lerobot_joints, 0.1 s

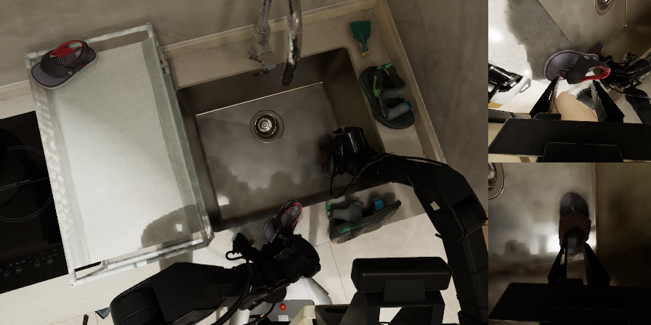R joints 26 135 -97 9 -18 18, 444 -129 77, 27 1 -96, 3 -100 0, 26. L joints -63 94 -37 -13 37 -104, 231 81 270, 41 -25 -88, 77 -42 48, 55. Camera 295 194 1054, 14 -3 -99, -2 -100 3
{"right_j1.pos": 26.4, "right_j2.pos": 135.3, "right_j3.pos": -96.6, "right_j4.pos": 8.8, "right_j5.pos": -17.7, "right_j6.pos": 18.2, "right_grip.pos": 27, "left_j1.pos": -63.5, "left_j2.pos": 93.9, "left_j3.pos": -36.8, "left_j4.pos": -12.9, "left_j5.pos": 36.8, "left_j6.pos": -103.9, "left_grip.pos": 58}

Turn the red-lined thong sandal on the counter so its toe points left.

{"right_j1.pos": 26.4, "right_j2.pos": 135.3, "right_j3.pos": -96.6, "right_j4.pos": 8.8, "right_j5.pos": -17.7, "right_j6.pos": 18.2, "right_grip.pos": 27, "left_j1.pos": -62.3, "left_j2.pos": 95.6, "left_j3.pos": -36.6, "left_j4.pos": -14.8, "left_j5.pos": 36.1, "left_j6.pos": -102.9, "left_grip.pos": 57}
